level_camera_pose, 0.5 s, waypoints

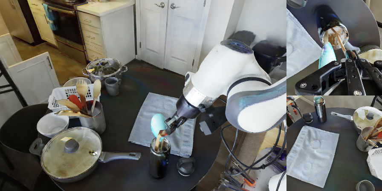R 88 509 409, -35 94 5, -72 -23 -66, 5. Camera 832, 0 65 76, 100 1 0
R522627352465594505428477434005

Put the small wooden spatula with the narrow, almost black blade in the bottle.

R523642351463593505430476433000
